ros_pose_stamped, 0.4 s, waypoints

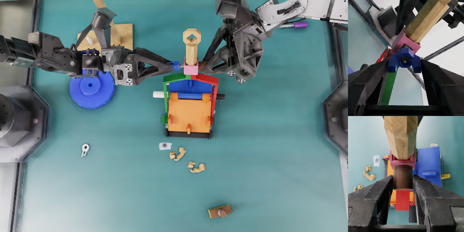R 90 -50 194, -21 71 -67, 94 -4 -33, 20. L 91 34 189, -3 -100 1, -57 2 82, 32. Camera -156 -7 792, 22 4 -97, 0 -100 -5
right_pose: {position: {x: 0.0899, y: -0.0500, z: 0.1942}, orientation: {x: -0.702, y: -0.586, z: -0.162, w: 0.371}}
right_gripper: {position: 0.0196}
left_pose: {position: {x: 0.0906, y: 0.0340, z: 0.1885}, orientation: {x: 0.669, y: -0.222, z: 0.204, w: 0.679}}
left_gripper: {position: 0.0316}

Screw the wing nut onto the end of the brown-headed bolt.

right_pose: {position: {x: 0.0886, y: -0.0481, z: 0.1949}, orientation: {x: -0.702, y: -0.586, z: -0.162, w: 0.372}}
right_gripper: {position: 0.0000}
left_pose: {position: {x: 0.0903, y: 0.0307, z: 0.1880}, orientation: {x: 0.508, y: -0.490, z: 0.478, w: 0.523}}
left_gripper: {position: 0.0000}
